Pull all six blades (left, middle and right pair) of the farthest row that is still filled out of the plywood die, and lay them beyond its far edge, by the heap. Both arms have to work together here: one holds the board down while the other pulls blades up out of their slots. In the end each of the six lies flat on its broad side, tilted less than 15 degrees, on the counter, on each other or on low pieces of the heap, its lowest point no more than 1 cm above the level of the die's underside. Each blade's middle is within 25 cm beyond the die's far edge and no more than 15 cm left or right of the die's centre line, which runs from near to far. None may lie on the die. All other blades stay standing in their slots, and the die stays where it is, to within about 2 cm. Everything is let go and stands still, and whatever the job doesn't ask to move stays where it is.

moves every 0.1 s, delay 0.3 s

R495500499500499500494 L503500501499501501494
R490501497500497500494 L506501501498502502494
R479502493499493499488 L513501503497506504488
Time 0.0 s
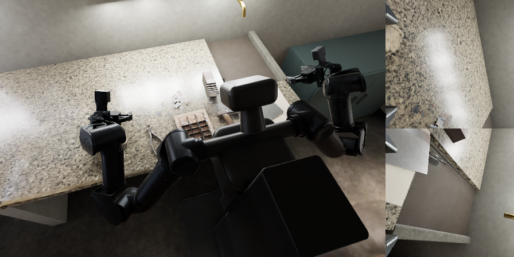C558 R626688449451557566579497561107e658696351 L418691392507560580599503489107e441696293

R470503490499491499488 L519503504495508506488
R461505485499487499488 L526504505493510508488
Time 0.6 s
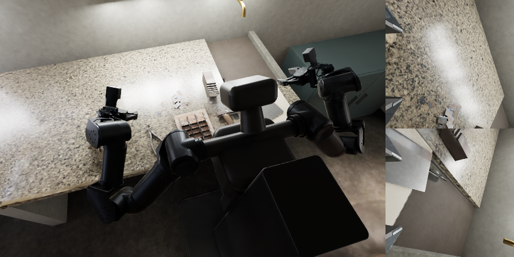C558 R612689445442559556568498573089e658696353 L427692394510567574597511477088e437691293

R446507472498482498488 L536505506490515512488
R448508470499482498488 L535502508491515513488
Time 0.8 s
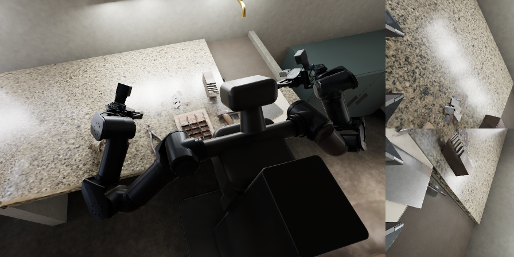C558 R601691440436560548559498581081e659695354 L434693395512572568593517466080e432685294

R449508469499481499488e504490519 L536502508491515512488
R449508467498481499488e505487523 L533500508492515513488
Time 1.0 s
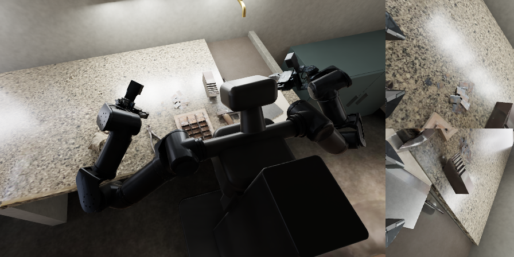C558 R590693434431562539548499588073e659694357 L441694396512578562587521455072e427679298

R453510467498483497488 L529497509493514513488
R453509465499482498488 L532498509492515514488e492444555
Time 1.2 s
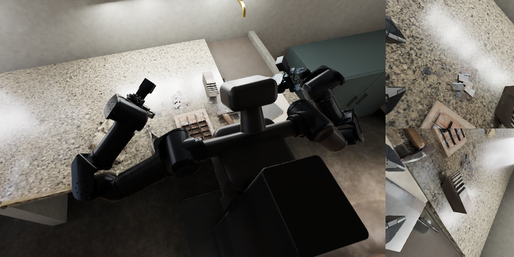C558 R579694428427563529536499593065e659694361 L450696397513583554579524444064e422671304

R453507463499481499488e493490535 L537499510490517516488e498437568
R456508463499482498488e491489536 L540500510488519519488e505423577
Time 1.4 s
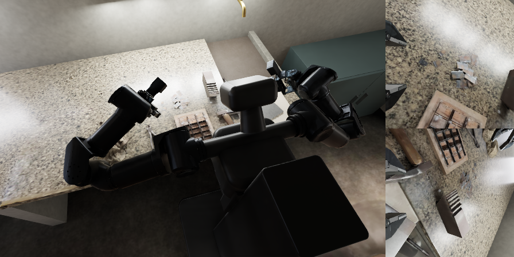C558 R569697421425564518524501597057e659692365 L456696399511587549572527436056e419662312

R461509466500483498488 L543499510486521522488e514417587
R464507468500485499488 L540499508486522525488e523411590
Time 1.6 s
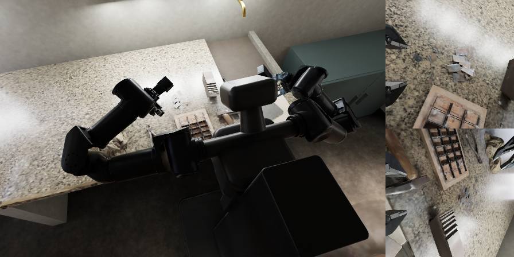C558 R559698414424565507511502599049e658691372 L461697400512588546567527430047e417657318

R466506469499486499488 L533498507486521528488e531408588
R471504473499488499488e480496528 L522497506488518528488e536413576
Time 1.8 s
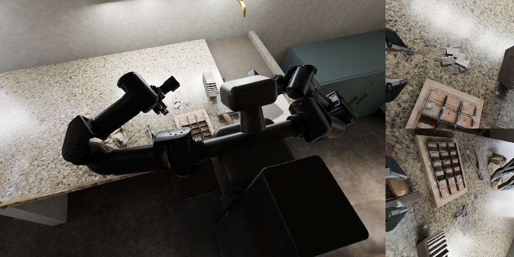C558 R551701406425566497499503600041e655689379 L468698401514590542561526425039e418654326

R475504478500490500488e485492525 L513496506490515526488e538424561
R484504487501493499492 L505495506494509519491e531445538
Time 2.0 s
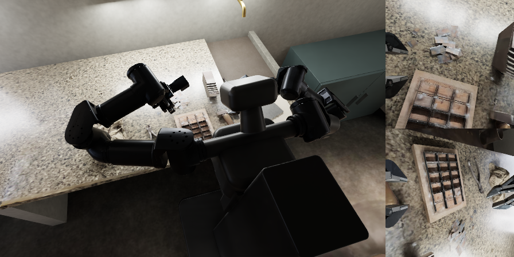C558 R544703400426567489489504599033e651690385 L477699403514592535551524417031e419647337

R488503488500494499500 L504496505498505509495
R492501493500497500500e498492510 L503499503499502503500
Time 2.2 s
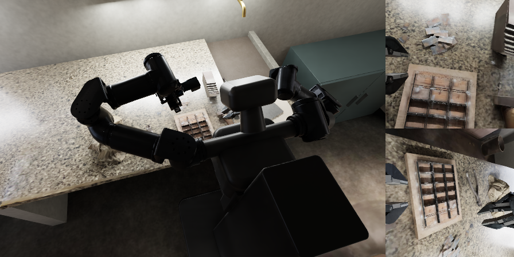C558 R538704394427567482481505598025e646690390 L482699403504596527537524410023e425636350

R496501496e504487508 L502500501
R500501502 Le503487498
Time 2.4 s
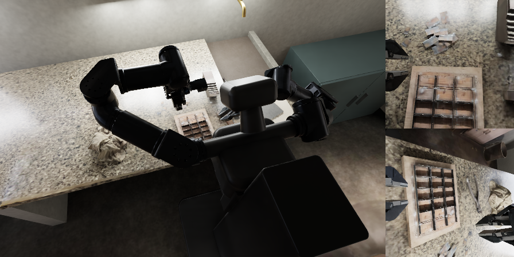C558 R535704391429567479476505597020e644689393 L483698404495597524529524408017e431626357

Le503488497
L498499500
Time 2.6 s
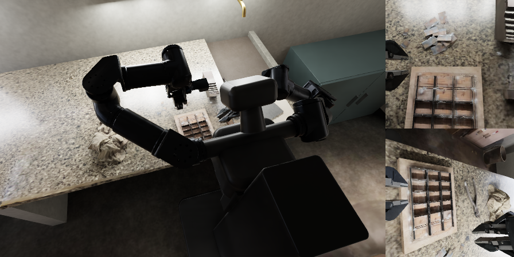C558 R533704390429567477474505597020e643688395 L484698405494597523528524407016e432624358

hold
hold
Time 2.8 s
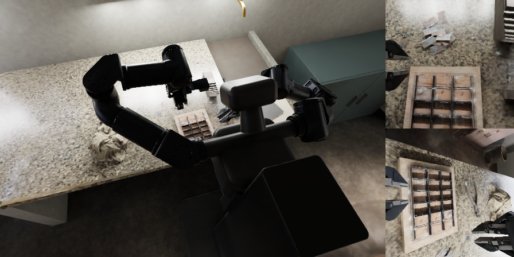C558 R533704390429567478474505597020e644687395 L484698405494597523528524407016e432623358

hold
R495503494 L501503497499500500500
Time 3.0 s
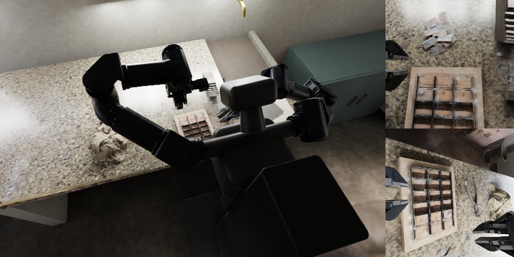C558 R533704390429567478475505597020e644687396 L484698405493597523528524407016e433622358

R489505489500499500500 L503506496498500500500
R479506479e476510510 L505511493496500499500
R473508474e467513511 L507516490495500498500e504492501
R472511473 L507519487494500498500e505490501
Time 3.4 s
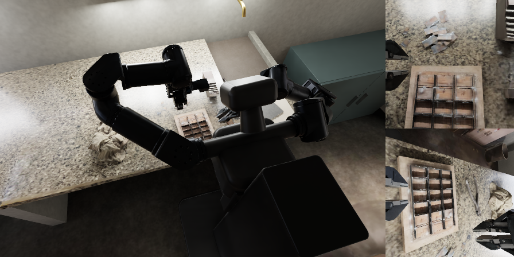C558 R532706389429567478475505597020e642688396 L484698404493597522528523407016e433622358

R471512472 L504518487494500499500
R479519478499497501500 L506519487493500499500
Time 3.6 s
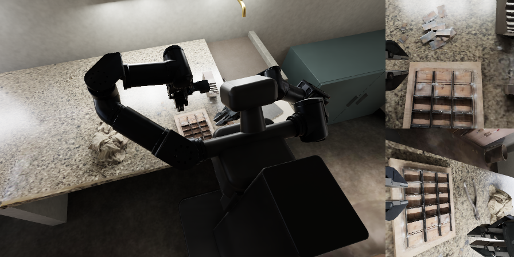C558 R528707385429567478475505597020e637690398 L486701402495598519528520406016e434622359

R488525484498497501500e505497500 L508520486493500498500
R498523492e513490503 L508520487494500498500e506497506
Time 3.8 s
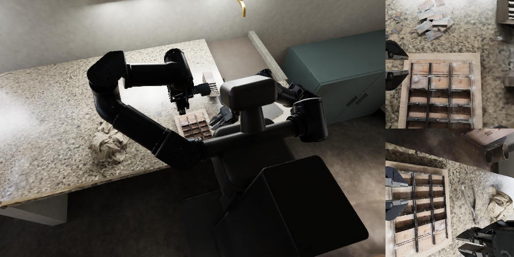C558 R522710381429568479475504597020e630694399 L487705400496599515528516405016e435620359

R502516498 L507519487494500498500e507495506
R503511501 L503514490495500499500
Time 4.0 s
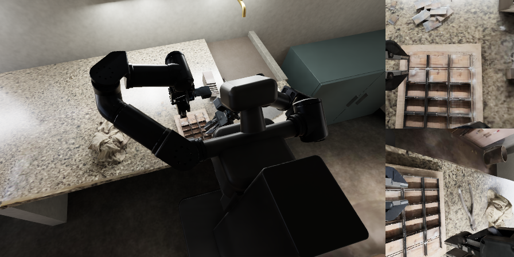C558 R517713377428566477473504596020e627697398 L489708397497599510528511405016e435621361

R505511500 L504512492495500499500
R508514500 L503509495497500500500
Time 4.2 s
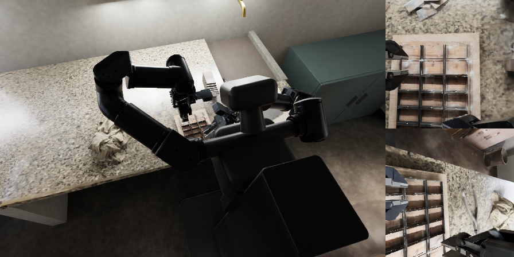C558 R517718375429566476473505596020e629695398 L491712394499600506528506404016e436621362

R510518500 L502505497
R510517500499501496500 L501502499e502495500
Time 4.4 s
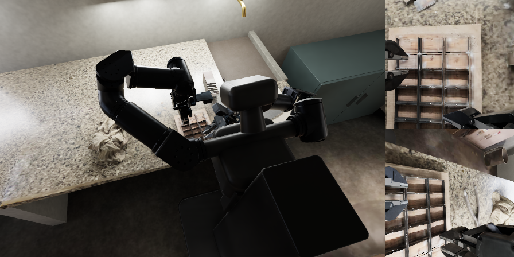C558 R517719376428566476472504596020e631694398 L492715392500600502528502404016e437621363

R510517500499501495500 Le502494499
R509517500499501494500e503497501
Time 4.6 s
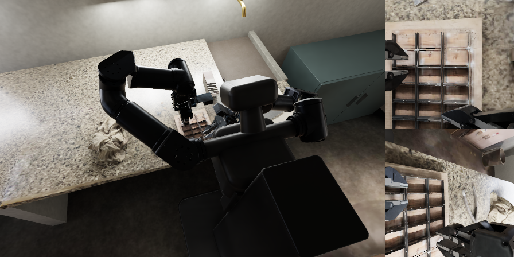C558 R517719376427564476472503596020e633693397 L492716391500600501528501404016e438621364

R509517500499501494500
R510517500499500494500
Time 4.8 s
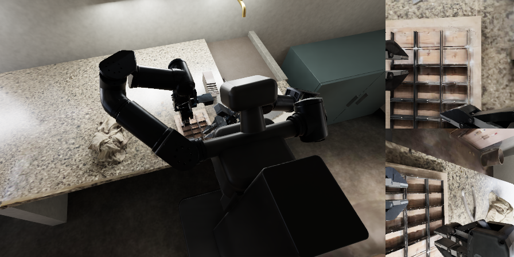C558 R517719376426563477472503596019e634693397 L492717391500600500529500404016e438621364

R510517500499500494500
R510517500498501494500
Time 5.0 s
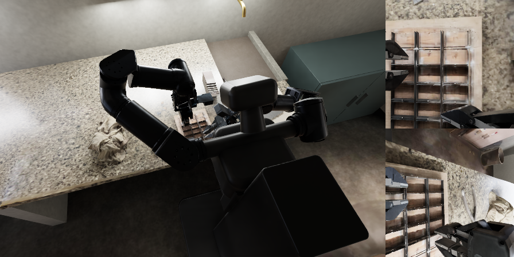C558 R517719376426563477472502596019e634693398 L492717391500600500529501404016e438620364

R509517501498501495500
R509517501498501495500
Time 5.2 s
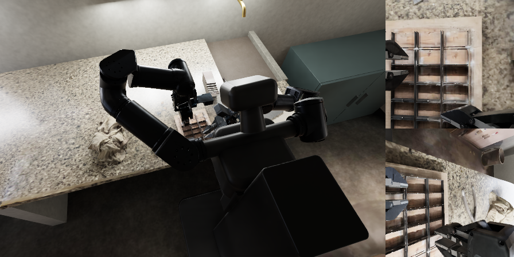C558 R517719376426564477472502596019e634692398 L492717391500600500529501404016e438620364

R510517500499501494500
R510517500499501494500
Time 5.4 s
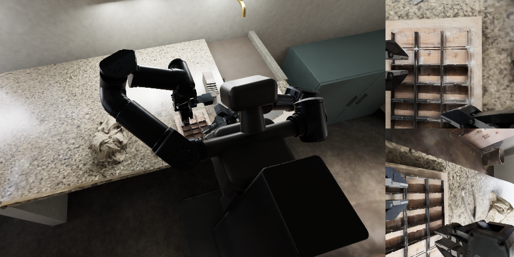C558 R517719376426563477472502596019e634692398 L492717391500600501529501404016e438620364

R509517500499500494500
R510517500499500494500 L500502500
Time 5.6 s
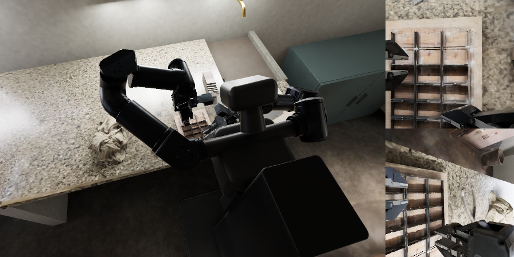C558 R517719376426563477472502596019e635692398 L492717391500600501528501404016e438620364

R510517500499501494500 L500504500
R509517500498501494500 L500505499
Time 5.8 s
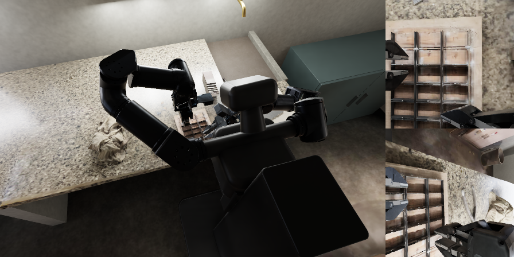C558 R517719376426563477472502596019e635692398 L492717391500600501528501404016e438620364

R510517500498501494500 L500505499
R510517501499500494500 L500503500
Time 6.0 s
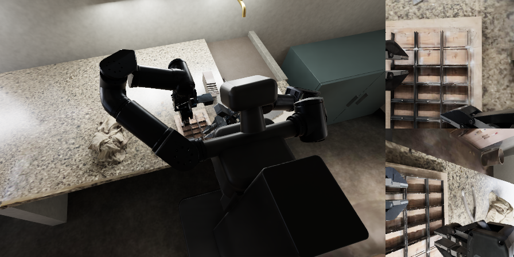C558 R517719376426563477472502596019e635692398 L492717391500600501528501404016e438620364

R510517500499500494500 L500504500
R509517500499501494500 L500504500
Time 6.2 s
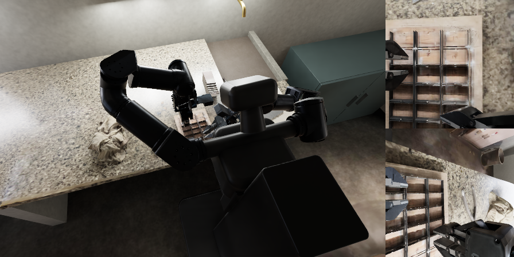C558 R517719376426563477472502596019e635692398 L492718391500600501528501404016e438621364

R509517501499501494500 L499505500e502497500
R510517500498501494500 L500505500e502497500
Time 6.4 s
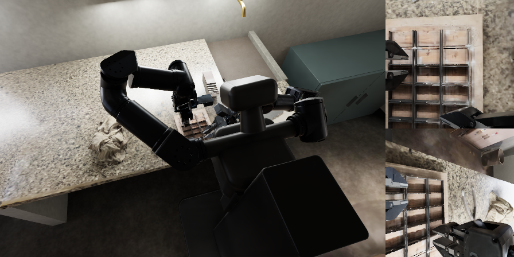C558 R517719376426563477472502596019e635692398 L492718391500600501528501404016e438621365

R510517500498501494500 L499503500
R510517500499501494500 L500503500
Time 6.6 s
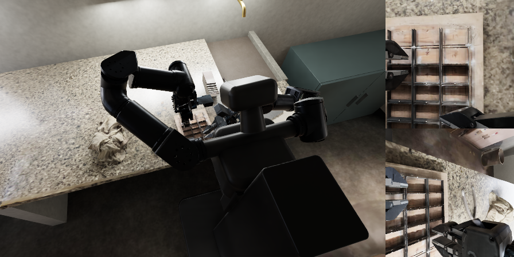C558 R517719376426563477472502596019e634692398 L492719391500600501528501404016e439621365

R510517500499500494500 L500503500
R510517500499500494500 L499504500
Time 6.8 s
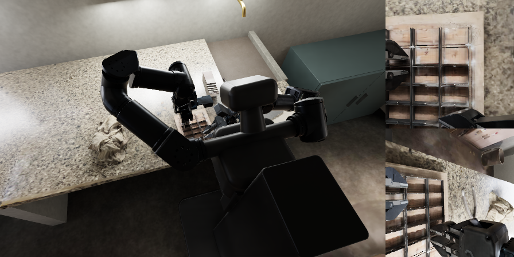C558 R517719376426563477472502596019e634692398 L492720391500600501528501404016e439621365

R510517500499501494500 L499504501
R510517500498501494500 L500500500
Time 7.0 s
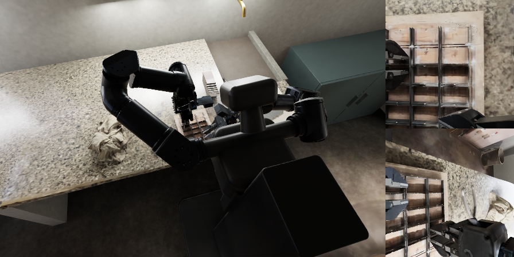C558 R517719376426563477472502596019e634692398 L492721391500600501528501404016e439621365

R510517500498501494500
R510517501499501494500 L500499500
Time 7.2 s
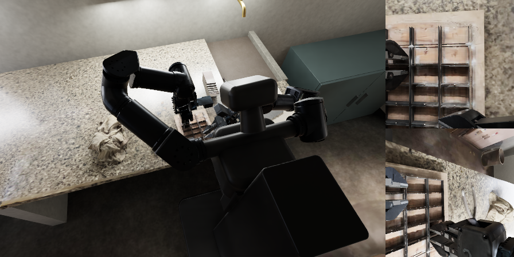C558 R517719376426563477472502596019e634692398 L492721391500600501528501404016e439621365

R510517500499500494500 L499498500
R510517500499500494500
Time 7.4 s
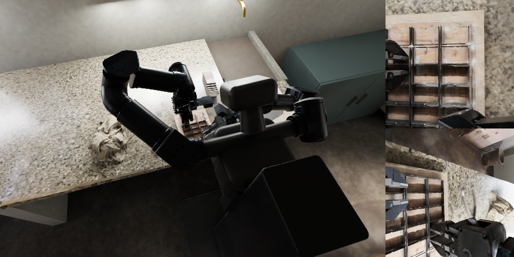C558 R517719376426563477472502596019e634692398 L492721391500600500528501404016e439621365

R510517500499501494500
R510517500498501494500
R510517500499501494500
R510517501499500494500 L500501501500500500494
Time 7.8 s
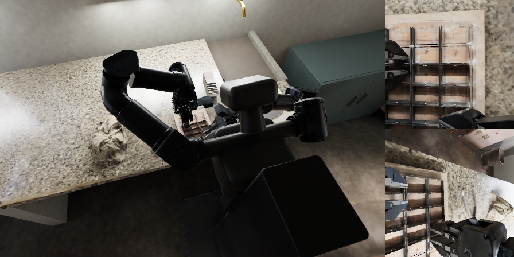C558 R517719376426563477472502596019e634692398 L492721391500600500528500404016e439621365

R510517500499500494500 L500503501500500500494
R510517500498501494500 L500503501500500500492
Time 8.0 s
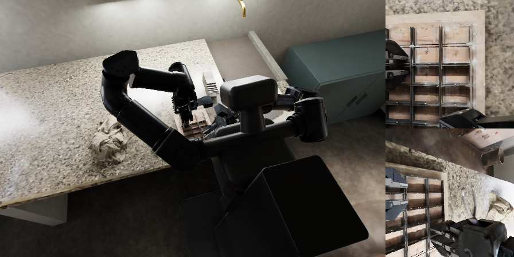C558 R517719376426563477472502596019e634692398 L492721391500600500528500404016e439621365

R510517500498501495500 L500502500500500500493
R510517500499501495500 L500501501500500500495
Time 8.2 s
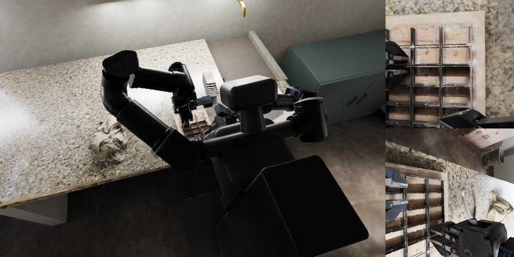C558 R517719376426563477472502596019e634692398 L492721391500600501528501404013e439621365

R510517500499501494500 L500501501500500500495
R510517500499501494500 L500501501500500500495
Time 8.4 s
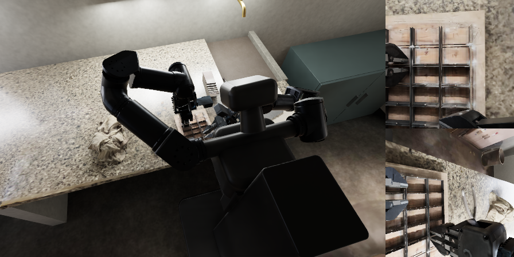C558 R517719376426563477472502596019e634692398 L492721391500600500528500404007e439621365

R509517500499500494500
R510517500499500494500 L500500501500500500504
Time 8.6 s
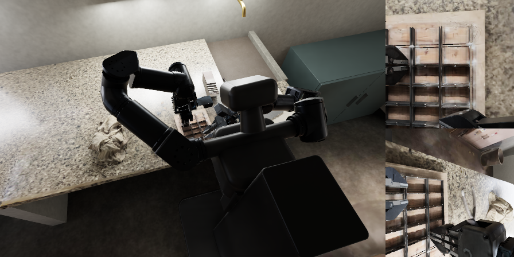C558 R517719376426563477472502596019e635692398 L492721391500600500528500404004e439621365

R510517500499501494500
R509517500498501494500 L500498501
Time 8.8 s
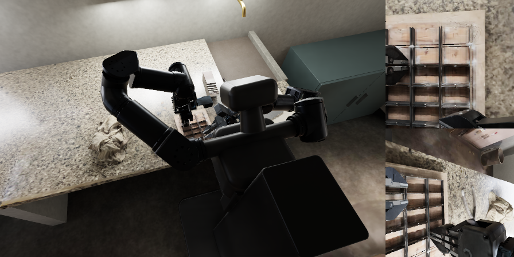C558 R517719376426563477472502596019e635692398 L492721391500600500528500404004e439621365

R510517500498501494500 L500497501
R510517500499500494500 L500496501
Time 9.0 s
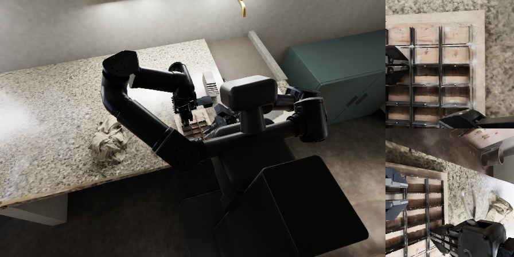C558 R517719376426563477472502596019e635692398 L492721391500600500528500404004e439621365

R510517500499500494500 L500496501
R510517500499501494500 L500495501
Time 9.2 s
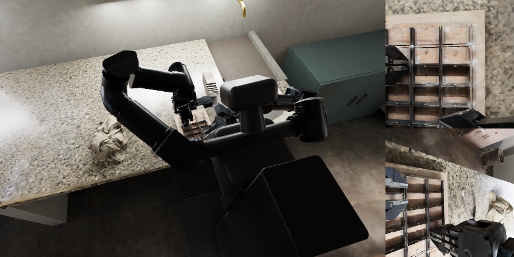C558 R517719376426563477472502596019e635692398 L492721391500600500528500404004e439621365

R509517500498501494500 L500495501
R510517500498501494500 L500495501
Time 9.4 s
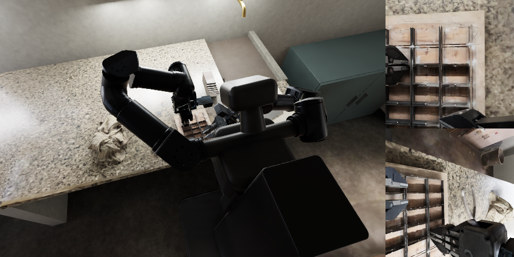C558 R517719376426563477472502596019e635692398 L492720391500600500528500404004e439621365

R510517501499501494500 L500496501
R510517500499500494500 L500493501
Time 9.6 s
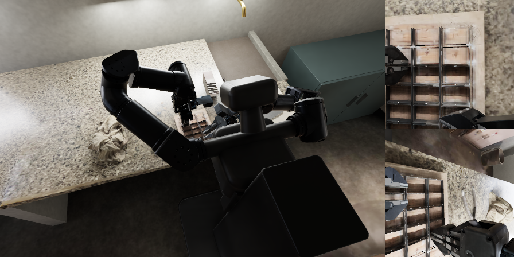C558 R517719376426563477472502596019e635692398 L492720391500600500528500404004e439620365

R510517500499500494500 L500491501
R510517500499501494500 L500489501
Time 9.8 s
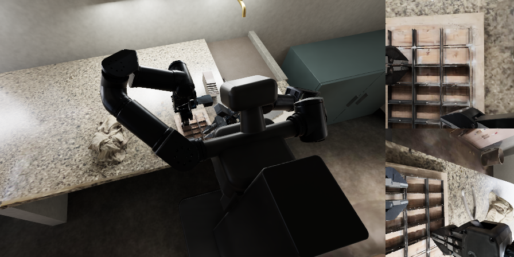C558 R517719376426563477472502596019e635692398 L492719391500600500528500404004e439620365

R510517500499501494500 L501489500e502488495
R510517500499501494500 L501490500e503489496
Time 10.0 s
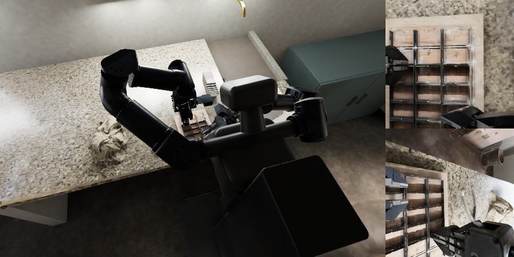C558 R517719376426563477472502596019e635692398 L492718391500600500528500404004e439619364

R510517500498500494500 L499492500
R510517500498500494500 L499496500
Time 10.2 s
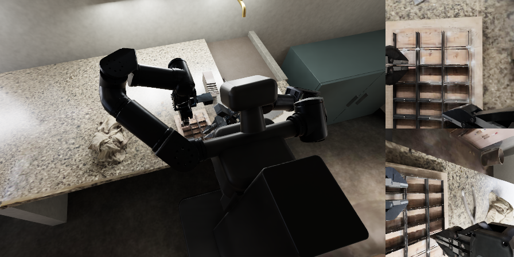C558 R517719376426563477472502596019e635692398 L492715391500600500528500404004e439618363

R510517501499501494500
R509517501499501494500
